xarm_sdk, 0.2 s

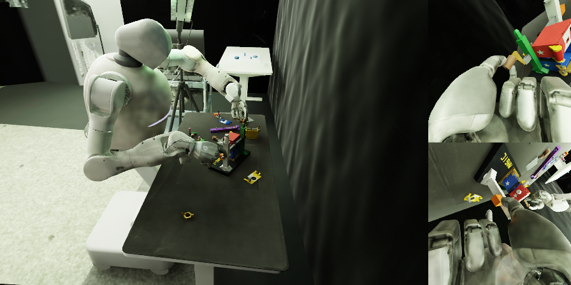R 418 -138 135, 36 52 -77, -84 55 -2, 35, tips -54 -73 197, -51 -116 196, -28 -80 96, -7 -84 89, 10 -90 78. L 554 152 183, 17 -98 2, -3 -3 -100, 16, tips -41 81 192, -40 105 191, -25 77 97, -6 79 93, 13 85 83. Camera 473 -1095 816, -6 84 -53, 100 7 0
right.set_servo_cartesian([417.9, -137.9, 135.4, -178.7, 39.2, -122.3])
right.set_gripper_position(315)
right.move_thumb(-53.6, -72.7, 196.8)
right.move_index(-51.1, -115.9, 196.1)
right.move_middle(-27.6, -79.5, 96.2)
right.move_ring(-7.1, -83.6, 88.9)
right.move_little(10.0, -90.1, 78.5)
left.set_servo_cartesian([553.6, 151.6, 182.7, -88.8, -1.8, -170.0])
left.set_gripper_position(139)
left.move_thumb(-40.8, 81.2, 191.6)
left.move_index(-40.1, 105.3, 191.5)
left.move_middle(-25.5, 77.0, 97.0)
left.move_ring(-6.1, 78.6, 92.7)
left.move_little(12.9, 84.7, 83.5)

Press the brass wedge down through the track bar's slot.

right.set_servo_cartesian([418.0, -137.9, 135.3, -178.6, 39.3, -122.2])
right.set_gripper_position(334)
right.move_thumb(-53.5, -73.0, 196.7)
right.move_index(-50.9, -115.6, 196.0)
right.move_ring(-7.1, -83.7, 88.9)
left.set_servo_cartesian([553.6, 151.4, 184.6, -88.3, -1.9, -169.9])
left.set_gripper_position(0)
left.move_little(12.9, 84.9, 83.3)
